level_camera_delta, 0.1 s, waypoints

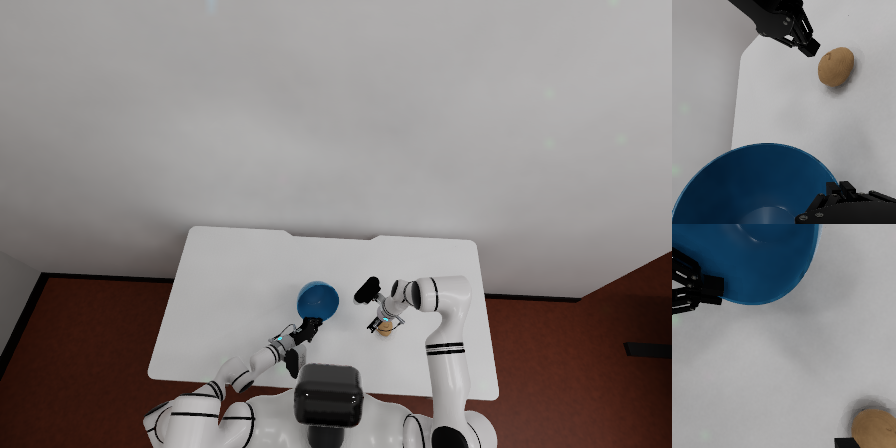R 130 1206 296, -17 99 -2, 67 13 73, 0. L -53 1218 310, 62 52 59, -2 76 -65, 5. Camera 1320, 0 87 49, 100 0 0

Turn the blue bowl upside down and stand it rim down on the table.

R500500500500501500500 L501499525531518526495
